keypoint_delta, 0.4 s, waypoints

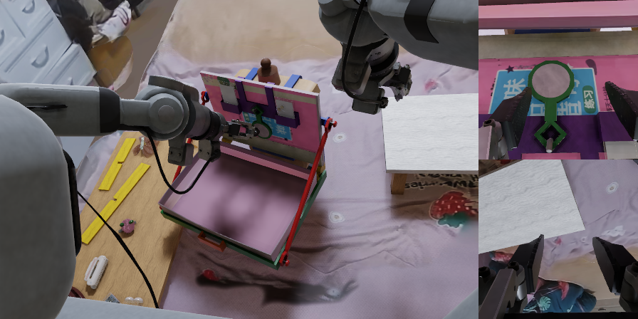R 176 500 557, 26 86 43, -86 0 51, 48. L -120 602 630, 36 74 57, -87 4 50, 66. Camera 860, -16 74 66, 98 22 0

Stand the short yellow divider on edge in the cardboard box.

R500500500504500498496500502 L354495541473534459495509495
